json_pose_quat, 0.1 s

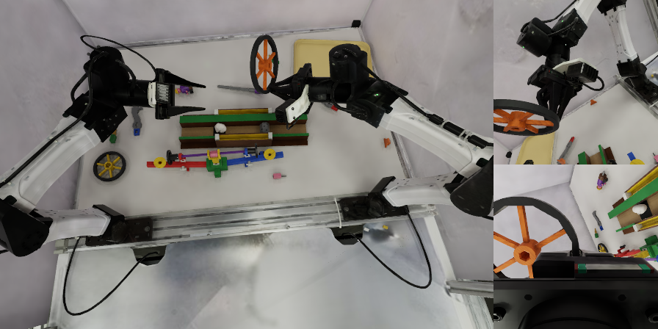R 270 -97 309, 39 85 -36, -39 -21 -90, 9. L 210 81 381, -15 -99 -8, -83 17 -53, 43. Camera -145 5 885, 36 -2 -93, -9 -100 -2
{"right": {"position": [0.270, -0.097, 0.309], "rotation": [0.563, -0.775, 0.284, -0.045], "gripper": 0.009}, "left": {"position": [0.210, 0.081, 0.381], "rotation": [0.374, 0.308, -0.666, 0.568], "gripper": 0.043}}

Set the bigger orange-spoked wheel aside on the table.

{"right": {"position": [0.256, -0.036, 0.382], "rotation": [0.657, -0.743, 0.071, -0.108], "gripper": 0.000}, "left": {"position": [0.210, 0.057, 0.412], "rotation": [0.327, 0.219, -0.671, 0.629], "gripper": 0.044}}
